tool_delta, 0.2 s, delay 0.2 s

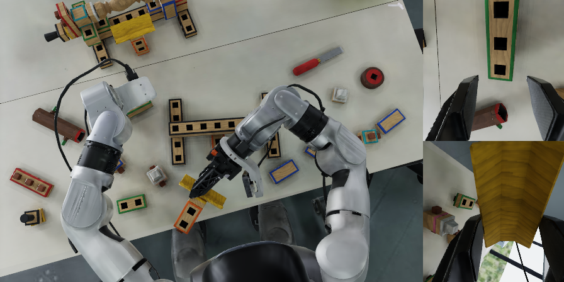R -27 669 25, -67 40 -63, -17 -90 -40, 43. L -200 750 198, -9 98 17, 46 20 -87, 44. Camera 834, 0 99 17, 100 0 0

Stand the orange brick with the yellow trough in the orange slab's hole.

R505492496523510478457 L500500499500500500499
